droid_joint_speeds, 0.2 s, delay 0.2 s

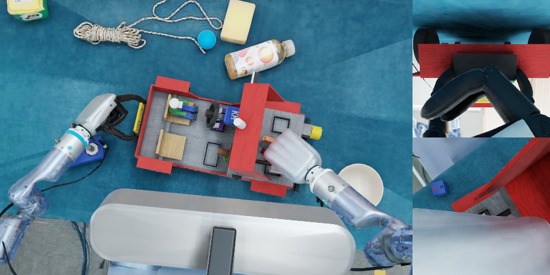R joints 80 -60 -31 -113 -68 59 -18, 346 -146 148, -31 18 -93, 57 82 -3, 16, tips -29 100 107, -50 112 131, -53 87 95, -55 85 65, -70 83 53. L joints -8 -108 -68 -63 16 -23 75, 420 199 72, -8 -96 -26, 100 -8 0, 80, tips 28 86 132, 44 150 141, 38 76 82, 48 74 63, 62 70 51. Camera 222 6 1112, 17 2 -99, 12 -99 0

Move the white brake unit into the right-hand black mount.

[-0.04, -0.11, 0.03, 0.03, 0.07, 0.03, -0.09, 1.00, 0.000, 0.000, 0.000, 0.000, 0.000, 0.000, 0.000, 0.000, 0.000, 0.000, 0.000, 0.000, 0.000, 0.000, 0.000, 0.00, 0.00, 0.00, 0.00, 0.00, 0.00, 0.00, 0.63, 0.000, 0.000, 0.000, 0.000, 0.000, 0.000, 0.000, 0.000, 0.000, 0.000, 0.000, 0.000, 0.000, 0.000, 0.000]
